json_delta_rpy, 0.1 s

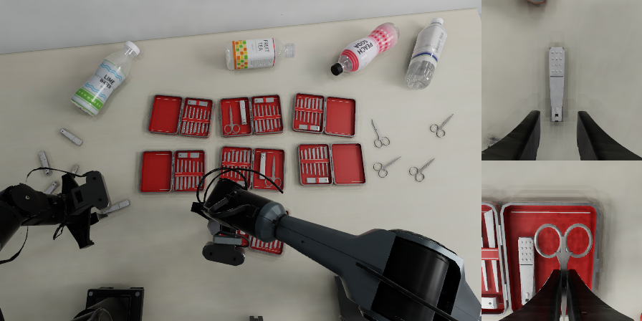R 179 23 45, -9 2 -100, 29 96 0, 5. L 230 332 48, 2 -14 -99, -96 -29 2, 28. Camera 156 -4 702, 24 -1 -97, -9 -100 -1

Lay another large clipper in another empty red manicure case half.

{"right": {"grip": 0.00}, "left": {"position": {"x": -0.4, "y": 0.0, "z": 0.2}, "grip": 0.27}}
